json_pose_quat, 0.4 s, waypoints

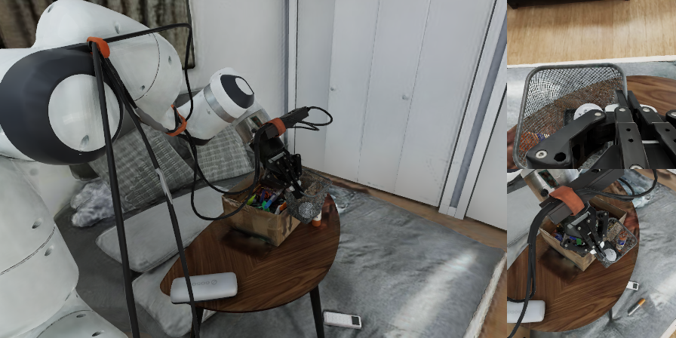R 522 -72 192, -1 -65 -76, -98 16 -12, 5. Camera -38 -365 586, 71 54 -46, 59 -81 -5
{"arm": {"position": [0.522, -0.072, 0.192], "rotation": [0.222, 0.590, -0.730, 0.264], "gripper": 0.005}}

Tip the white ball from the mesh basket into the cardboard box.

{"arm": {"position": [0.563, -0.016, 0.240], "rotation": [0.054, 0.652, -0.752, 0.082], "gripper": 0.000}}
